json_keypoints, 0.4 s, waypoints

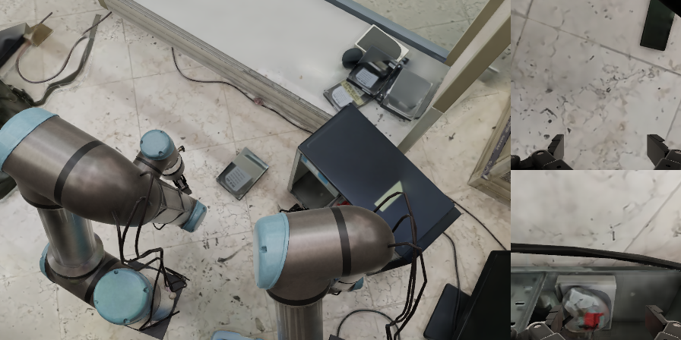R 366 -85 108, 48 -30 -82, 50 87 -2, 87. L 351 349 110, 2 -1 -100, 62 78 0, 87. Camera 69 1 1436, 28 10 -96, 34 -94 0
{"right": {"points": [307.7, -49.8, 207.1, 339.2, -131.7, 109.3, 392.7, -39.2, 107.4]}, "left": {"points": [348.6, 350.3, 230.4, 384.3, 391.2, 110.7, 317.6, 307.1, 110.2]}}

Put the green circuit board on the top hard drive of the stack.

{"right": {"points": [306.7, -48.0, 212.8, 338.8, -129.3, 114.6, 392.5, -36.3, 114.0]}, "left": {"points": [347.3, 355.2, 229.4, 383.2, 396.0, 109.7, 315.8, 312.1, 109.2]}}
